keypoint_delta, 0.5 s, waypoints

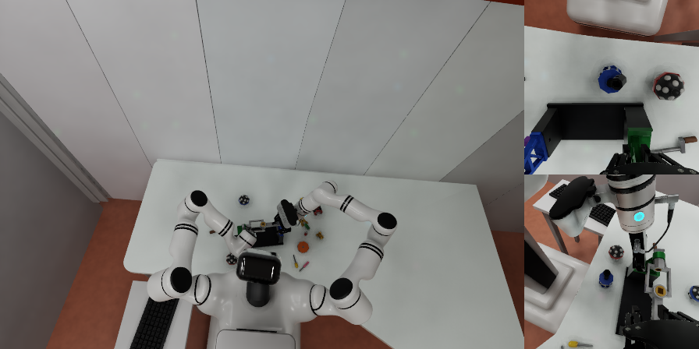R 93 1219 470, -45 89 -6, -34 -11 93, 32. L -38 1310 462, -2 92 39, -99 3 -11, 20. Camera 1423, 2 86 51, 100 -3 0

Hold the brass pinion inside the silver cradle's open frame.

R517486480530513503502503497 L441490500502500500494500500
